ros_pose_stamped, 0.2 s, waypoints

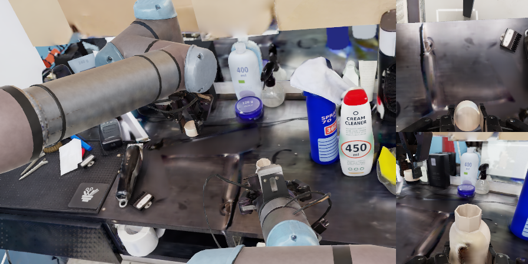R 621 216 73, 66 56 -50, 64 -77 0, 47. L 668 435 130, -1 0 -100, -26 96 0, 35. Camera 87 -176 844, 53 54 -66, 54 -81 -23
right_pose: {position: {x: 0.6208, y: 0.2162, z: 0.0728}, orientation: {x: -0.813, y: -0.295, z: -0.471, w: 0.172}}
right_gripper: {position: 0.0471}
left_pose: {position: {x: 0.6675, y: 0.4345, z: 0.1302}, orientation: {x: 0.133, y: -0.991, z: 0.002, w: 0.003}}
left_gripper: {position: 0.0345}

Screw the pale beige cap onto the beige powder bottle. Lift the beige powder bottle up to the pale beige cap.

right_pose: {position: {x: 0.6205, y: 0.2162, z: 0.0719}, orientation: {x: -0.814, y: -0.295, z: -0.471, w: 0.172}}
right_gripper: {position: 0.0071}
left_pose: {position: {x: 0.6676, y: 0.4336, z: 0.1392}, orientation: {x: 0.132, y: -0.991, z: 0.002, w: 0.001}}
left_gripper: {position: 0.0003}
